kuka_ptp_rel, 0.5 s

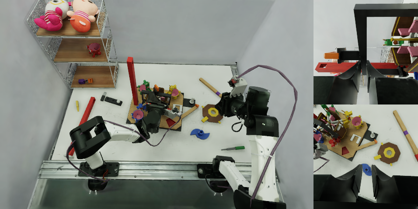R joints -5 52 72 -58 -22 -10, 232 -267 295, 77 30 -56, 31 -95 -8, 20. L joints -61 96 43 53 -51 90, 329 39 223, 99 -16 0, 0 0 -100, 12. Camera -160 31 953, 51 -2 -86, 1 -100 3

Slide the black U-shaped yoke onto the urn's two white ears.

R: GRIP(19.6)
L: PTP_REL {A1 0.52, A2 0.62, A3 0.67, A4 -0.04, A5 0.49, A6 0.00}
L: GRIP(0.0)
